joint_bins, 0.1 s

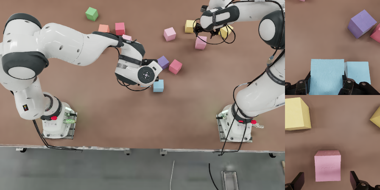R joints 13 12 3 -131 -2 144 27, 505 -373 94, 0 -1 -100, -15 -99 1, 86. L joints -67 12 -12 -129 39 139 -109, 174 2 125, 37 0 -93, 1 -100 0, 53. Camera -311 4 1156, 35 1 -94, 2 -100 -1

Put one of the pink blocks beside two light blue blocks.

128 129 128 127 129 130 127 255 128 129 128 128 129 129 126 118
